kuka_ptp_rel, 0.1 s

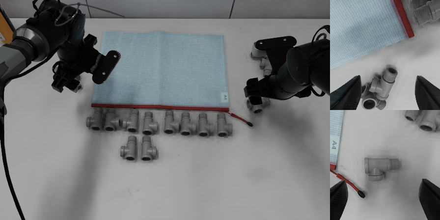R joints 14 109 -71 -8 43 7, 402 -231 86, 28 1 -96, 17 -98 4, 76. L joints -17 125 -100 9 63 95, 447 202 72, 11 11 -99, -90 44 -6, 58. Camera 38 -5 703, 46 1 -89, 2 -100 0

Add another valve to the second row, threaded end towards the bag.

R: GRIP(76.6)
L: PTP_REL {A1 0.34, A2 0.76, A3 -1.36, A4 -0.12, A5 0.76, A6 2.22}
L: GRIP(58.9)
